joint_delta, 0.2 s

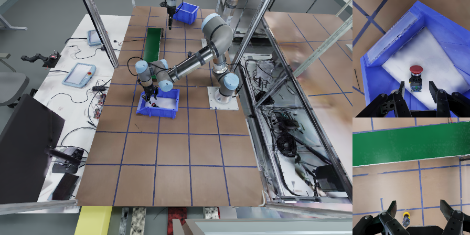R joints 94 -92 99 -102 -91 7, 483 -208 288, 5 -1 -100, -6 -100 0, 87. L joints -70 -115 -92 -66 99 65, 602 493 113, -12 12 -98, -70 -72 0, 54. Camera 446 1133 1019, -3 -48 -88, -100 -1 4

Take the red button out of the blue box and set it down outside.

L504489472539500504501
